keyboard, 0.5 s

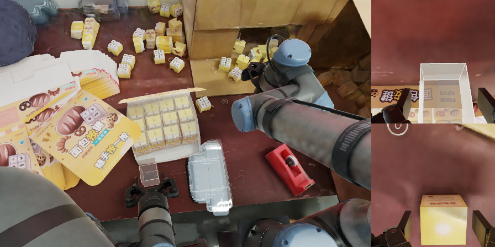R 275 714 381, 0 100 0, 87 0 49, 67. L -74 711 146, -16 70 70, -98 -1 -22, 72. Camera 747, 4 90 42, 100 -5 0

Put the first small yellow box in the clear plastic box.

R> d1 s1 x44 L> x43
